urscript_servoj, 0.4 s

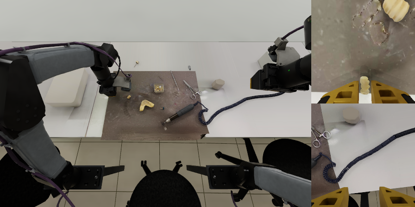R joints -6 78 80 -75 0 1, 277 -342 215, 29 -3 -96, -12 -99 0, 29. L joints -16 119 85 -57 0 69, 365 208 21, -3 1 -100, -100 -9 3, 9. Camera 55 0 555, 42 0 -91, 0 -100 0
servoj([-0.1105, 1.3666, 1.3971, -1.3042, 0.0042, 0.0113]) # right
rq_move(176) # right
servoj([-0.2760, 2.0814, 1.4874, -1.0021, -0.0028, 1.2078]) # left
rq_move(231) # left

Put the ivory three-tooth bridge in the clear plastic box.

rq_move(173) # right
servoj([-0.4077, 2.0858, 1.7805, -1.2376, 0.0163, 0.9279]) # left
rq_move(255) # left
